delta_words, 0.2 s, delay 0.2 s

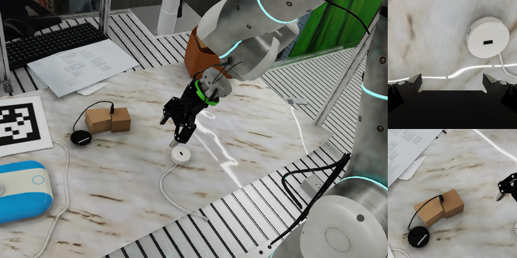R 94 773 732, -36 92 -15, 38 0 -92, 85. Camera 831, 16 70 70, 97 -23 0

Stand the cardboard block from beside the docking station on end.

R left 19 up 3 away 19 tipnear 2 cw 1 tipleft 6 open 1
